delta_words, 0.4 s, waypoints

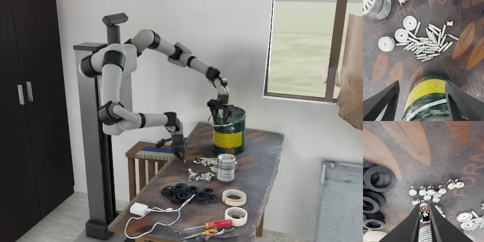R 1 828 1737, 17 99 -1, 20 -3 98, 11. L 191 697 1913, -13 98 -17, -79 0 61, 55. Camera 924, 0 34 94, 100 0 0

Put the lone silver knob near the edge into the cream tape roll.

R right 28 up 5 near 37 tipaway 3 cw 18 tipright 4 close 11 L left 20 up 35 away 30 cw 13 open 1
